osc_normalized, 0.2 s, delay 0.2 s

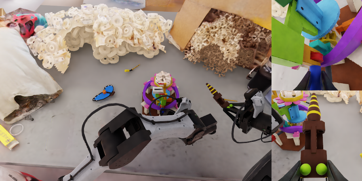R 340 -301 193, 64 67 -38, 72 -69 0, 30. L 357 -74 93, 76 44 -47, 9 -79 -60, 13. Camera -66 -12 752, 62 8 -78, 13 -99 0

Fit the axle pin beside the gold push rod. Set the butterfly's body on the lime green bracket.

[0.000, 0.000, 0.000, 0.000, 0.000, 0.000, 1.00, 0.005, 0.046, 0.005, -0.007, -0.007, -0.071, 0.84]
